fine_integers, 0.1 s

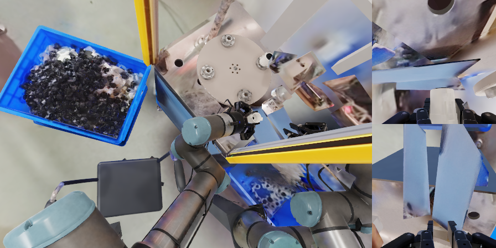R 356 -509 809, 56 8 -83, -43 88 -21, 25. L 429 -417 764, 6 -88 -47, 98 -3 18, 38. Camera 349 -40 1422, 17 -17 -97, -24 -96 13
35629,-50949,80892,-6475,24610,-903,2523,42857,-41731,76362,16293,14116,-7812,3820

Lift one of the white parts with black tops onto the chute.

35626,-50947,80873,-6493,24611,-909,2488,42352,-44663,74593,16302,14125,-7799,23
